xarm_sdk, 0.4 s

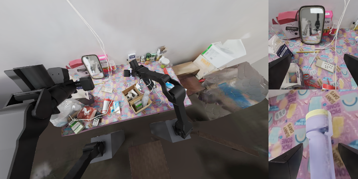R 546 -36 31, 61 21 -77, -1 -96 -27, 54. L 353 274 297, 79 -1 -61, -2 -100 -1, 86. Camera 87 28 631, 43 -8 -90, -20 -98 -1
right.set_servo_cartesian([546.0, -36.1, 30.5, -160.8, -35.7, -11.8])
right.set_gripper_position(532)
left.set_servo_cartesian([352.9, 273.7, 297.3, -179.0, -52.6, -1.9])
left.set_gripper_position(846)

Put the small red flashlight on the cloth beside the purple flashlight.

right.set_servo_cartesian([539.1, -38.2, 46.4, -161.0, -35.5, -11.7])
right.set_gripper_position(529)
left.set_servo_cartesian([352.8, 273.7, 297.4, -178.9, -52.5, -2.0])
